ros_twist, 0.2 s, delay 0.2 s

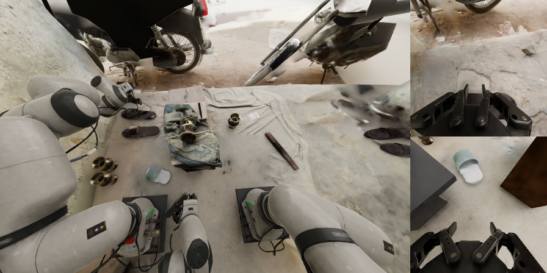R 30 100 87, 33 23 -91, 64 -77 4, 89. L 775 479 83, 36 -13 -92, -20 -98 5, 40. Camera 97 5 864, 40 -7 -91, -7 -100 5

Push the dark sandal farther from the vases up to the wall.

right_twist: {linear: {x: 0.000, y: 0.000, z: 0.000}, angular: {x: 0.00, y: 0.00, z: 0.00}}
right_gripper: {position: 0.089}
left_twist: {linear: {x: -0.001, y: 0.016, z: -0.071}, angular: {x: -0.01, y: 0.00, z: 0.00}}
left_gripper: {position: 0.040}
